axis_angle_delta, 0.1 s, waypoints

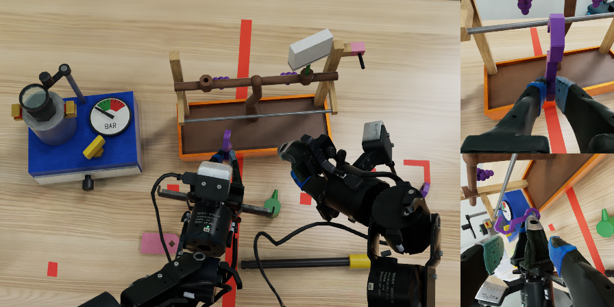R 307 -83 163, 52 60 -61, -37 -48 -79, 40. L 333 6 101, 96 -14 -25, -13 -99 2, 7. Camera 54 -15 910, 33 2 -94, 6 -100 0

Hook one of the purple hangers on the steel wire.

right position: -0.3 -0.5 -0.1; rotation: -0.78 -0.46 0.42 3.9; gripper: 4.1
left position: 1.0 0.2 0.2; rotation: 0.97 0.17 0.20 1.0; gripper: 0.0
